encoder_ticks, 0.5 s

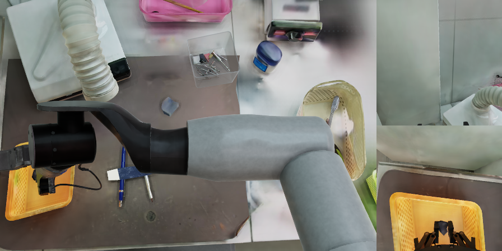R joints 65 -4 -88 -83 40 66 23, 291 211 53, 1 37 -93, 99 11 5, 16. L joints 4 13 -32 -125 -2 50 -46, 464 340 239, 93 -24 -29, -25 -97 0, 71. Camera 156 -12 856, 26 -7 -96, -5 -100 6
2790,2000,1043,1100,2502,2800,2315,16,2097,2199,1684,631,2028,2615,1525,71

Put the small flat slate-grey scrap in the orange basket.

2790,2001,1008,1116,2568,2767,2251,0,2097,2199,1684,631,2028,2615,1525,71
